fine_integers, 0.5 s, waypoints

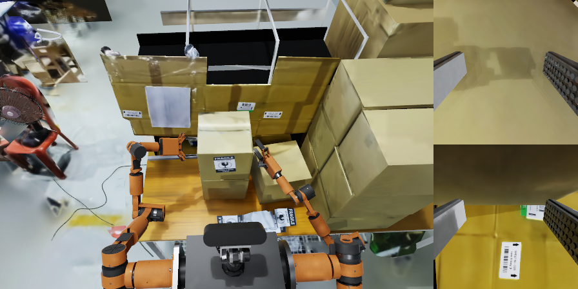R 601 -165 413, 90 44 5, -5 -1 100, 73. L 614 139 394, 32 -79 -52, 84 -2 55, 73. Camera -146 42 1503, 57 -1 -82, -4 -100 -1
60095,-16478,41349,9140,14939,15568,7260,61413,13911,39405,17245,12517,-2946,7260

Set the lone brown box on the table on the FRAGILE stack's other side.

44668,-27585,38800,9679,10300,14236,7260,46356,16089,25899,15796,8378,-2715,7239
